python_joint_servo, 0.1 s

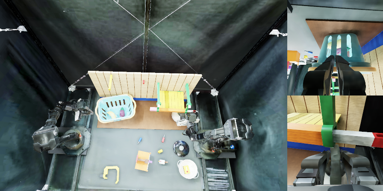R joints -3 -9 74 -96 73 156, 213 -287 128, 96 19 -22, 19 -98 -1, 23. L joints 107 -22 60 -50 74 127, 177 362 112, 4 -76 -65, 100 5 0, 0. Camera -216 12 1228, 44 -1 -90, 2 -100 2
right.servo_j([-0.049, -0.149, 1.286, -1.683, 1.277, 2.725])
right.gripper.move(0.023)
left.servo_j([1.862, -0.390, 1.048, -0.865, 1.290, 2.213])
left.gripper.move(0.000)

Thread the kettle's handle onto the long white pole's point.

right.servo_j([-0.043, -0.150, 1.285, -1.674, 1.278, 2.714])
right.gripper.move(0.000)
